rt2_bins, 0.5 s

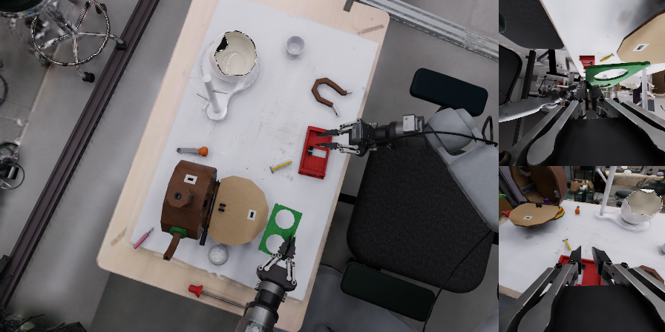R 372 -504 104, 70 49 -53, 59 -81 2, 23. L 283 -257 160, 19 -88 -44, 95 28 -16, 5. Camera 399 -233 1037, 8 -11 -99, -78 -62 1

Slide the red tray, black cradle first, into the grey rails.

0 122 113 113 123 137 118 198 118 123 108 134 121 115 255
